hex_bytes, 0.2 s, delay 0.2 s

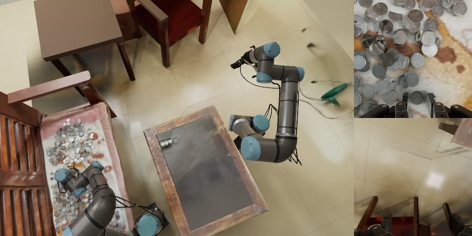R 374 1067 796, -30 86 41, -78 3 -63, 87. L -666 1490 141, -6 100 7, -61 -9 79, 33. Camera 1505, 0 93 37, 100 0 0

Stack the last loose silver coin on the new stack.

800800800800800800007800800800800800800A32
